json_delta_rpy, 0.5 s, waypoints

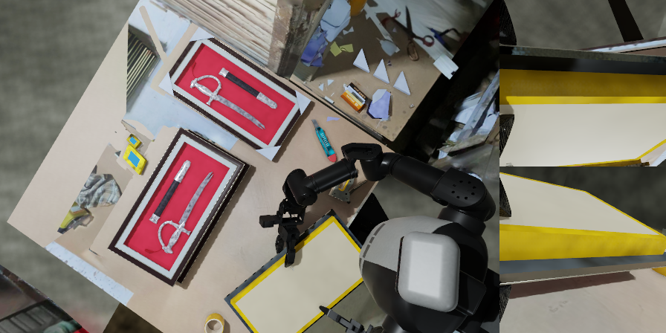R 258 230 81, -33 86 -39, 47 -20 -86, 64. L 26 320 83, 83 7 -55, 55 -22 81, 66. Camera 555 17 1343, 1 -5 -100, -87 -49 2

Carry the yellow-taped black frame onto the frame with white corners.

{"right": {"position": {"x": 10.0, "y": -6.3, "z": 11.0}, "rotation": {"roll": 1.7, "pitch": 0.2, "yaw": -2.6}, "grip": 0.26}, "left": {"position": {"x": 17.1, "y": 0.2, "z": 5.8}, "rotation": {"roll": 0.6, "pitch": -0.8, "yaw": -2.8}, "grip": 0.27}}
